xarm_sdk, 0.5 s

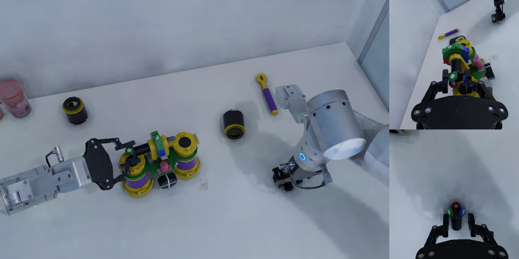R 501 -262 25, 15 0 -99, 0 -100 0, 31. L 566 37 128, 30 -93 -22, -85 -15 -50, 25. Camera 205 -3 744, 53 -12 -84, -21 -98 0
right.set_servo_cartesian([501.2, -261.6, 24.6, 179.8, -8.5, 0.2])
right.set_gripper_position(373)
left.set_servo_cartesian([566.3, 37.0, 128.4, -113.7, -56.5, -142.2])
left.set_gripper_position(300)

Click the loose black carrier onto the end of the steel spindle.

right.set_servo_cartesian([500.6, -259.1, 16.5, 180.1, -7.9, 0.3])
right.set_gripper_position(0)
left.set_servo_cartesian([566.3, 37.1, 128.4, -113.8, -56.6, -142.1])
left.set_gripper_position(0)
